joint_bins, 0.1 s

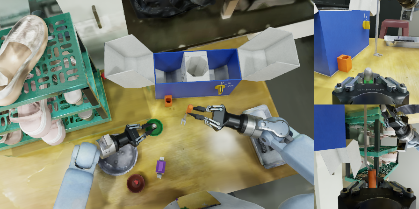R joints -79 35 14 107 -133 -25 40, 370 -100 263, 47 88 7, -88 47 0, 18. L joints 55 -51 2 -85 -20 -8 50, 387 28 68, 20 -92 -34, -98 -21 0, 20. Camera 170 71 1178, 26 -7 -96, -26 -97 0

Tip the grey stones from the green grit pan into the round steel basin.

128 128 128 128 128 128 128 0 127 126 129 131 129 127 128 0
